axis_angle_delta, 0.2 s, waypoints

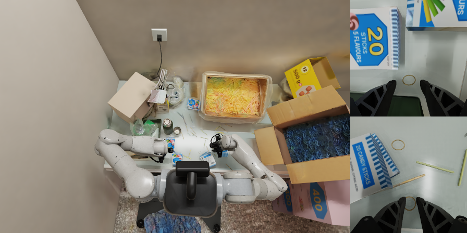R 257 -209 25, -1 28 -96, 100 4 0, 18. L 222 166 26, 0 0 -100, -100 -4 0, 36. Camera 3 56 1378, 35 1 -94, 1 -100 -1

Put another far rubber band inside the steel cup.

right position: 0.2 0.0 2.4; rotation: 0.65 0.10 -0.75 0.6; gripper: 1.0
left position: 0.0 0.0 0.0; rotation: 0.85 -0.53 -0.07 0.1; gripper: 3.7
